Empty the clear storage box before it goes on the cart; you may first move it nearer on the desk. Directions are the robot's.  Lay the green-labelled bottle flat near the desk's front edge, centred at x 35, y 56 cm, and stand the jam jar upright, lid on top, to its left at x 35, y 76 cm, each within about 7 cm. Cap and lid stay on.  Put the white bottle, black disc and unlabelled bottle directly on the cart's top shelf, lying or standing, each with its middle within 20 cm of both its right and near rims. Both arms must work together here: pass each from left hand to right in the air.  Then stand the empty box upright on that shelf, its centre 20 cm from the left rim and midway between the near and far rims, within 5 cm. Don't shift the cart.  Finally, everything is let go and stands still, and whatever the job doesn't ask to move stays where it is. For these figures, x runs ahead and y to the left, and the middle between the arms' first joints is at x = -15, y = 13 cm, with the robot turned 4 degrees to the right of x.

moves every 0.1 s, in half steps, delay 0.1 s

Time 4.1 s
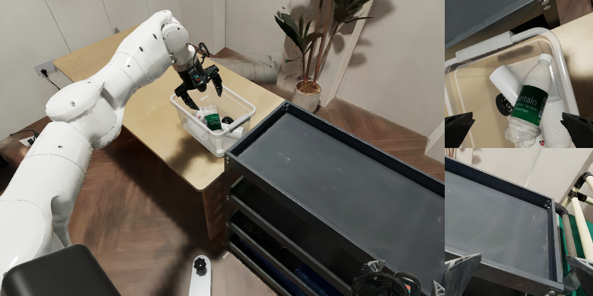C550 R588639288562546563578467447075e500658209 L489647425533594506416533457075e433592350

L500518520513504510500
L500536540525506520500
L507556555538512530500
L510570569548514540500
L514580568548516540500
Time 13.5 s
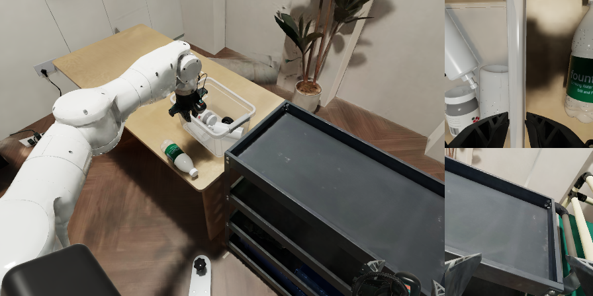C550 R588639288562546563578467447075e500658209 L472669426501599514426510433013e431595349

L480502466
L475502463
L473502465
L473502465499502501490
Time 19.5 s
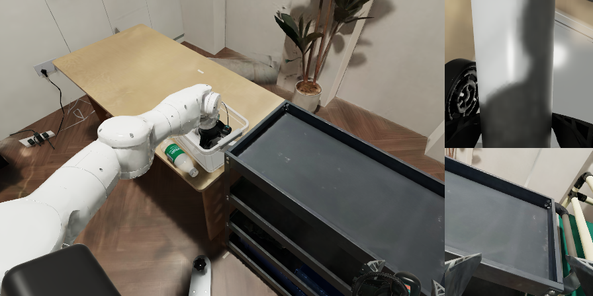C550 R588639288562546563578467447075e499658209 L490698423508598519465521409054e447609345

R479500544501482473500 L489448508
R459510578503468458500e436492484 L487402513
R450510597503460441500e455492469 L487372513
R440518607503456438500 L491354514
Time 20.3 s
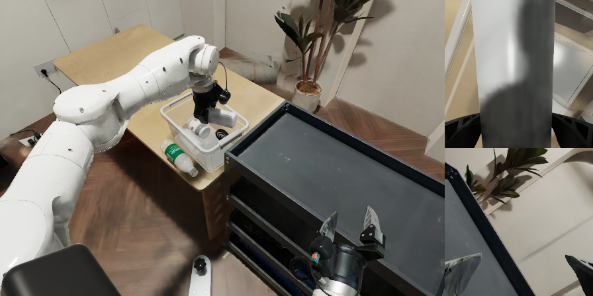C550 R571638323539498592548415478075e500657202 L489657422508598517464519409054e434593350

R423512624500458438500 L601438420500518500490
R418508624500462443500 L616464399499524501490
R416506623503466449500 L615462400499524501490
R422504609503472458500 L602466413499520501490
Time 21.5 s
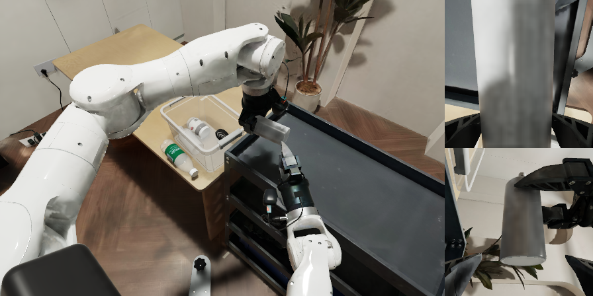C550 R540639367486486598488402484075e527652228 L524640391509599512443515419054e447582348

L501496501
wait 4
R496496524
R493492547500498500500
R489486559
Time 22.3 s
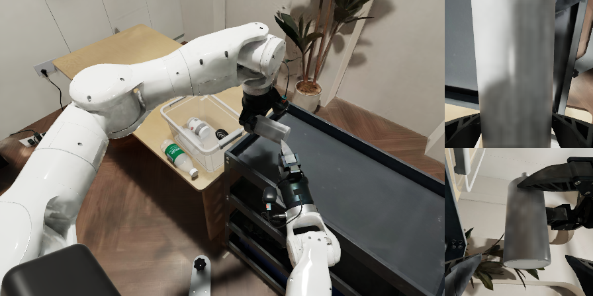C550 R540639370486486598488402484075e527651231 L525640391510599512443516419054e447581348

R491490562501496499500
R491492551
R496496538
R497500520
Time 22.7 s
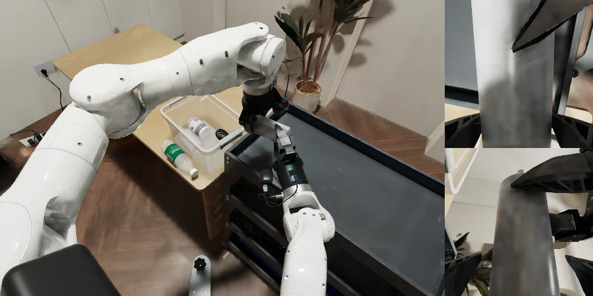C550 R538637382484485598488402483075e528646241 L525640391510599512443516419054e447581348

R499500507
R500502500500502500465
R499498501500502500465
R499498501500500500478
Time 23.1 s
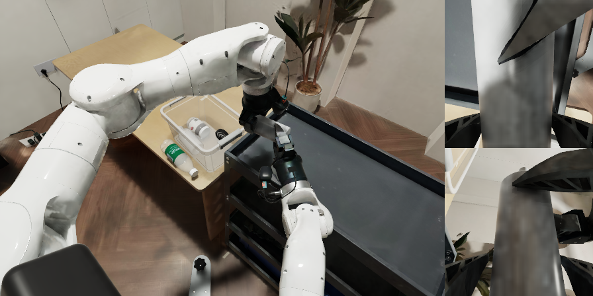C550 R538637383484486598488402484058e528645243 L525640391510599512443516419054e447581348

R499500501500500500487
R499500501500500500487
R499500501500500500487
L500500500500500500523
R500500500 L499500501500500500523
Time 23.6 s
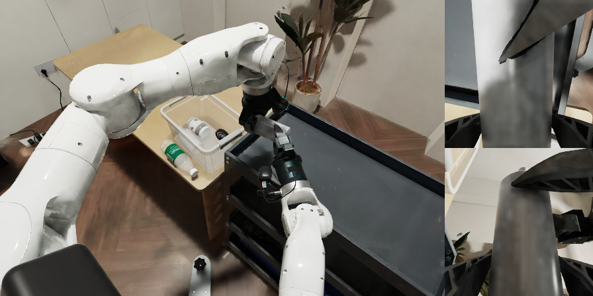C550 R538637383484486598488402484053e528645243 L525640391509599513443516419057e447581348

R511500492 L487500507500500500516
R523500483 L476500515e482480501
R564500459 L452504537499492496500e463482503
R591500441500504503490 L435500556500482494500
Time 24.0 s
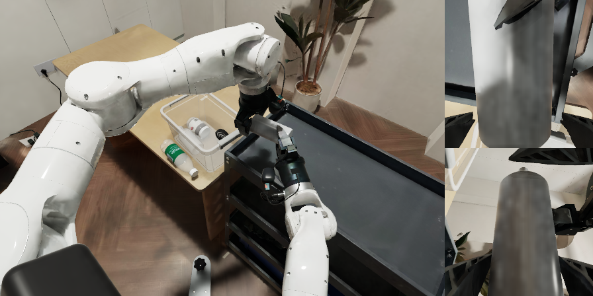C550 R541637381483486598488402484053e529645241 L522640393510599512444516419075e444580349

R618512428493520521490 L438514568497456483500
R618522423486532540490 L453526569494434475500
R620528420483542551490 L455536568490426473500
R622528418483546557490 L457538565492424472500
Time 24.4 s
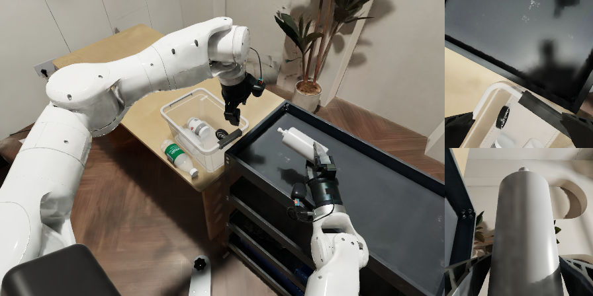C550 R565641366503493600507400493053e529650231 L513642406520597516478520404075e436583350

R616526421483548559490 L456540564492424472500
R616524421483550559490 L453542561490426473500
R612522423483548559490 L453546561490426473500
R615524423481548561490 L453528578492414469500e476476499
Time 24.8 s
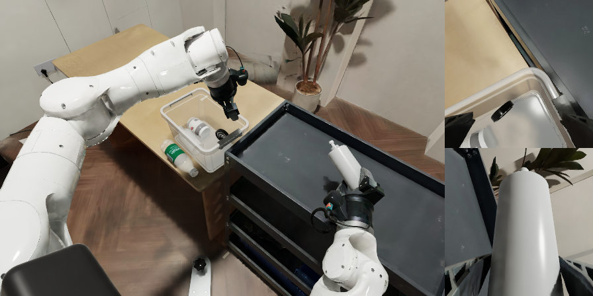C550 R590649350536517592548412497053e522653228 L507649417530593522528514405075e430589350

R616522424483548559490 L447542583493410467500e482504499
R618520425483548557490 L440570579490412470500
R619526424481546555490 L449614554492436483500
R619526424483546554490 L460654517492470497500
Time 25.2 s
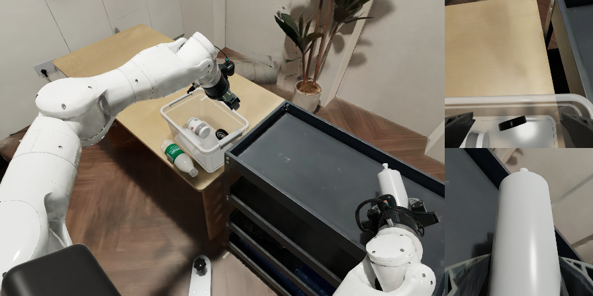C550 R614656334551550570579440486053e526649236 L503654430535587535568502426075e428591349

R592548437489532537490 L483644491494496503500e525532497
R561568454493518521490 L500614492e534526497
R531584466496508510490 L500572500
R521572479 L501556496
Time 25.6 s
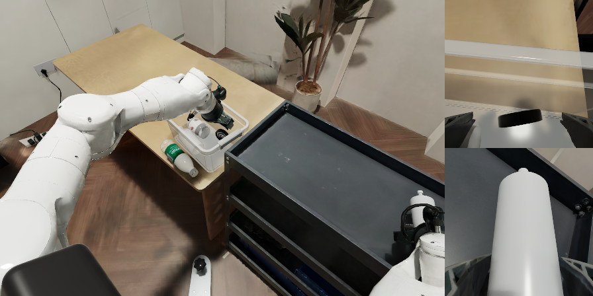C550 R630667322549567556587459473053e536642240 L499679432533587535573500432075e431599349

R506560489 L500532494
R501544493 L499514496
R501520499500500500515
R500510497499500501515
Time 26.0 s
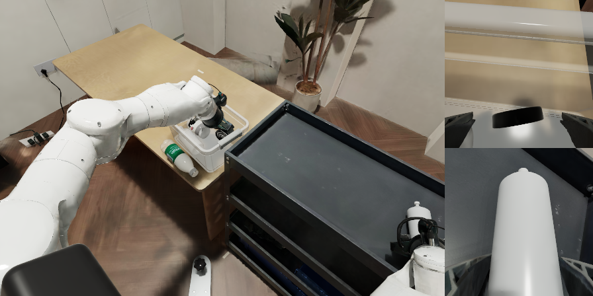C550 R632678320549567555587459473055e535643239 L499684431533588535573500432075e434601348

R501500499500500500511
hold
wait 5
R493478490 L500518500499496501500
R486456483 L499538501499492501500
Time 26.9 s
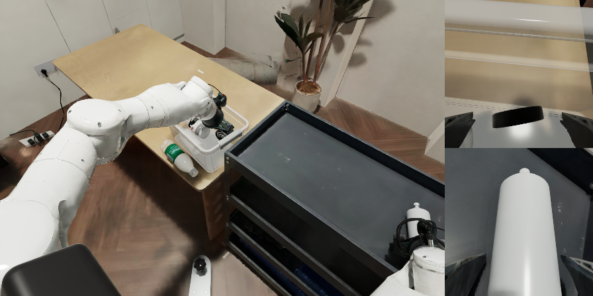C550 R631678320549567555587459473067e536643239 L499685431533588535573500432075e435602348

R480428489504480501508 L506552500
R472410497510460504508 L511556500
R482412501513454504505 L511544500
R486424511513452507500 L513532499
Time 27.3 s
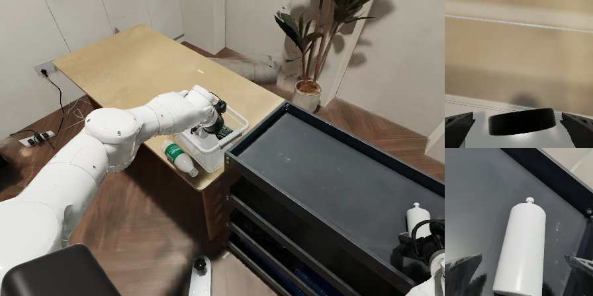C550 R626663319535566567592463489074e540643234 L499694432531588536575500434075e441606347

R493450507508466506500 L508514500
R496468504507478504500 L506506497
R494490503503488503500 L503502500500500500469
R501496499 L501500501500500500469
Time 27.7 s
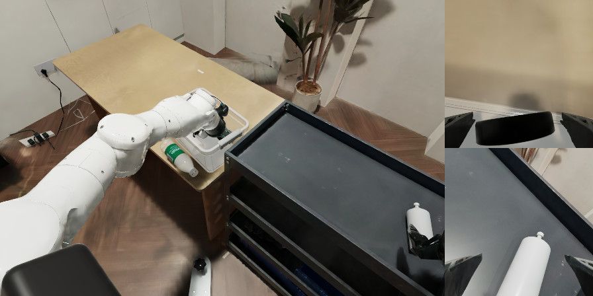C550 R624654320516562577594466508074e548637232 L500697432531588535575500434069e446609345

L501498499500500500482
Re509498486 L501496499500500500486
Re509498486 L501496499500500500486
R501504499 L500498500500500500486
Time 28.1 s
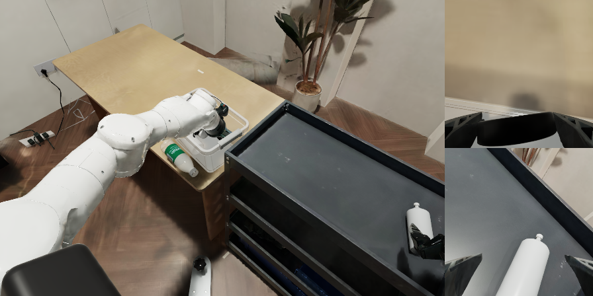C550 R624653320515562577594466509074e549637231 L500697432531588536575500434059e445609345

hold
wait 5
L496474499
L492450494
L489408500
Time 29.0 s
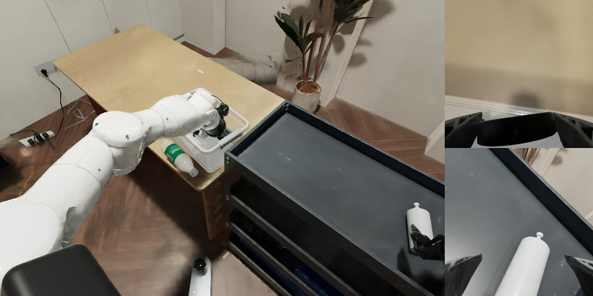C550 R624653320515562577594466509074e550637231 L501695431531588535575500434059e442606346

L487382501
L493364507
L496364507
Re509498486 L499358504503502497490
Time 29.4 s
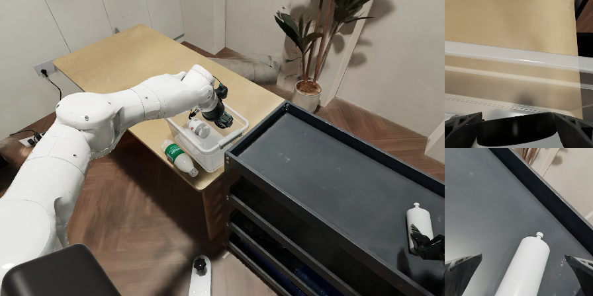C550 R624653320515562577594466509074e550637230 L499672430530589535575500434059e430596349

Re510498484 L506354500504506496490
R480496506506490489500 L520396475514536497490
R458490520513482479500 L534440449521564499490
R426482534521468462500 L527476436521572501490
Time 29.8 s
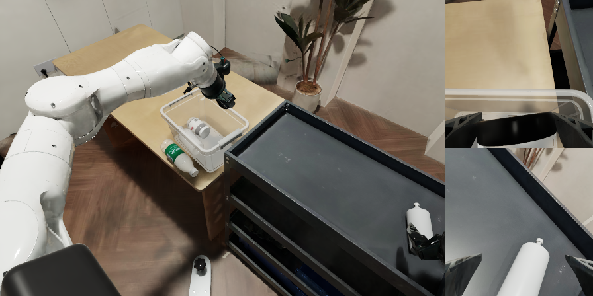C550 R622652322515558580591460512074e549639227 L503649426538586533561504421059e423588349

R405472544528456449500 L526478444524572499490
R395474545530452445500 L526482444523574500490
R397472546531452444500 L526484446523574500490
R395474545533450445500 L528484449523572500490
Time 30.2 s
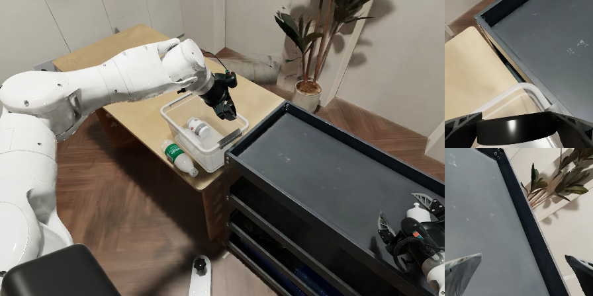C550 R603646331505535593563426525074e541646222 L509646413554582521510519402059e415584347

R395474545531450446500 L527488448523572503490
R392478548530452445500 L527486448524574501490
R385478555531452444500 L530486448523574500490
R377480566530454448500 L530488448521572501490
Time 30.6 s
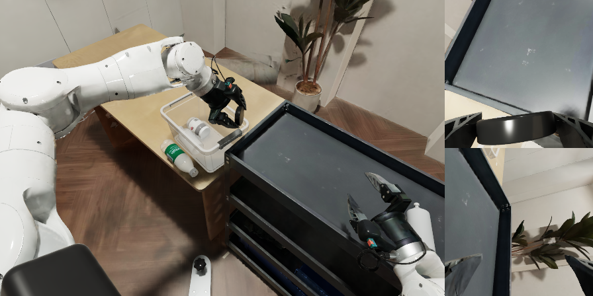C550 R579639341480515597516403518074e539647222 L515643401560580502457535417059e416582347

R374484572527456451500e517478542 L533490448521574501490e537508509
R371488575524460456500e534466537 L536488442523574500490e542510509
R373500573521462456500 L534500438521572501490
R384502568518466462500 L533498442520564503490
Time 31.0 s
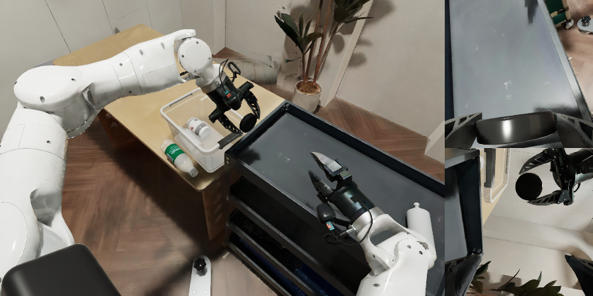C550 R553635356454507589478402496074e543642231 L521640389556581483422546458059e423582349

R399500561514472469500 L534492449516554501490
R435500542510482479500e532454533 L526492460511538500490
R456502527506488486500e531458520 L520494475508524500490
R487508510501494490500 L510496487503512500490
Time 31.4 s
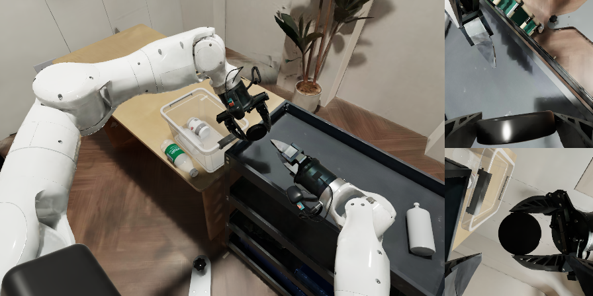C550 R534634367441507580462409481074e546635240 L525640380548584474412547492059e430581350

R494504503 L506498494
hold
hold
hold
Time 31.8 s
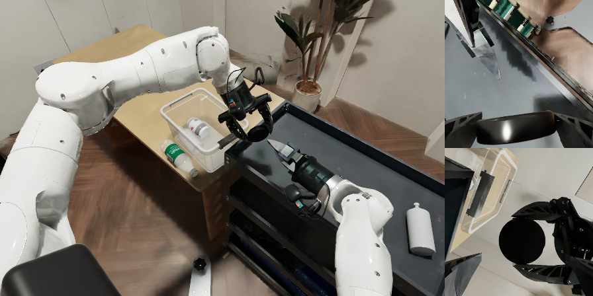C550 R533635368440508579460411479074e548632242 L526639379547584473412547495059e432581350

R487504518
R472508537
R459506549
R462508552497498500500e487468549
R470506541e493470538
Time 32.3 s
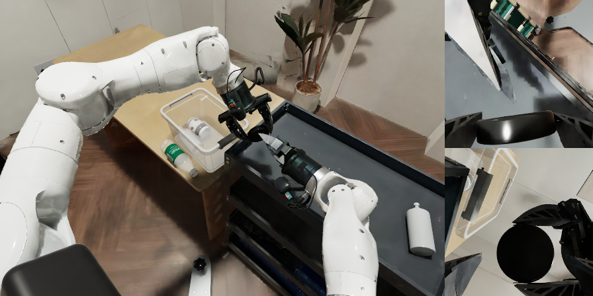C550 R527636376439509579460411479074e545630248 L526639379547584473412547495059e432581350

R480504528
R489504514
R494500506
R501500501500500500470
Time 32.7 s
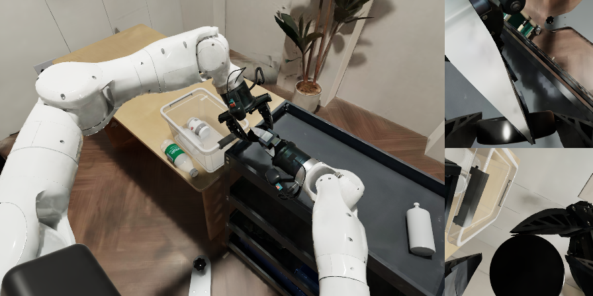C550 R523637381439510579460410480074e544626253 L526639379547584473412547495059e432581350

R499498501501500501470
R499500501500500500482
R500504500500500500487e508494497
R500502500500500500487e508494497
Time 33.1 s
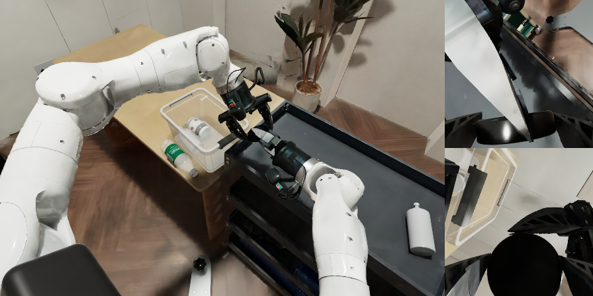C550 R523637381439509579461410479058e544626254 L526639379547584473412547495059e432581350

R503502500499500499487
R501502501
hold
hold
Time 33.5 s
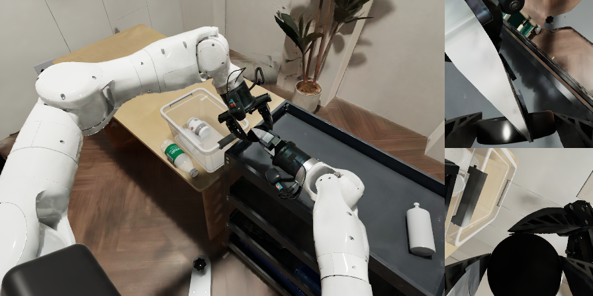C550 R523637381439509578461410479058e545625254 L526639379547584473412547495059e432581350

hold
R501502499 L500498500500502500518
L500498500500502500518
R506504486 L497498517501500501512
R509504472 L489500534
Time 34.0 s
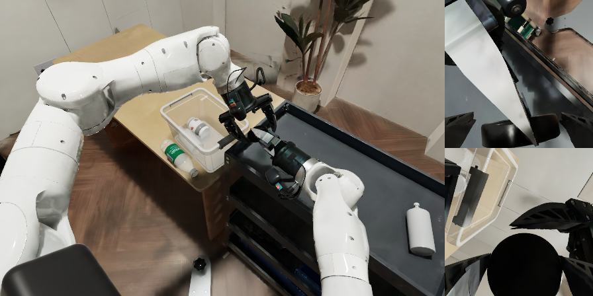C550 R523637380439509578460411480058e545626252 L526639379547584472412548496074e432581350

R523508435500502503490 L476500564504492501492
R531508404499502504490 L464504586507486504492
R564518405490522524490e527550377 L435518607520466511495
R584518422486538545490e506552378 L412530616528446517500
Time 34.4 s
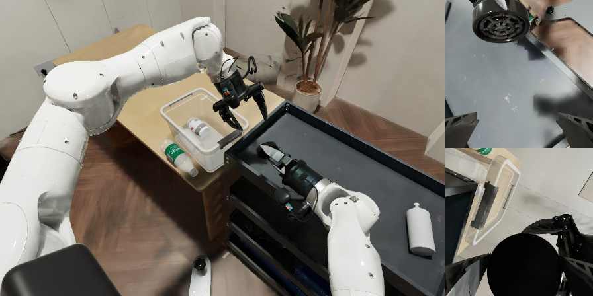C550 R531640366442508581464408484058e549633237 L521639393547586480412546491068e433581349

R585528435481544555490 L395528618534440517500
R584524448479548558490 L391528620535438518500
R578520454479548558490 L394530614535438518500
R577518455479548558490 L396530614535438518500e475522497
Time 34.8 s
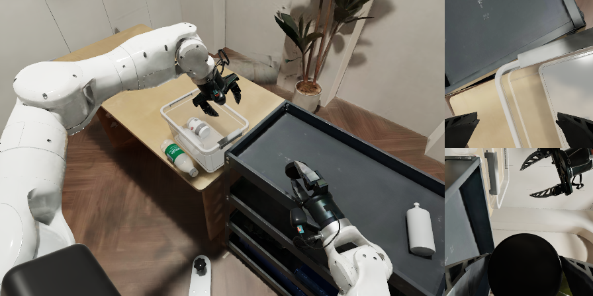C550 R550645354471504596501400505058e546643216 L502646418534591521416540463067e423581349

R571518458480550559490 L398530613535438518500e496528501
R568516458481550558490 L394542609532440518500
R564516459481548558490 L423568576523458514500
R564514462480548557490 L456590547513476510500
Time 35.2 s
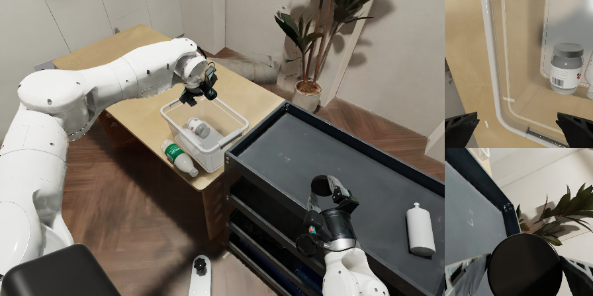C550 R566650346506515599547412511058e538649207 L482652441508584553433544440067e423585349

R565514463479548558490 L479612518504490507500
R565512463481548558490 L490616501
R571512461483548557490 L494590494
R572512462483548557490 L494560497
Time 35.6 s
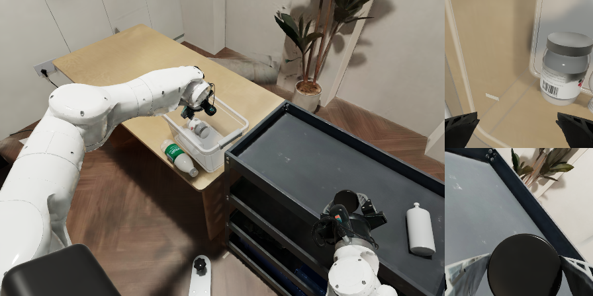C550 R581656337529540587582442499058e533652211 L478672445502582557436545437067e429593349

R578512459480550557490 L496526501
R581516459480550557490 L494510500
R591518455480550557490e446476658 L494502503
R592524451483550559490 L494502503
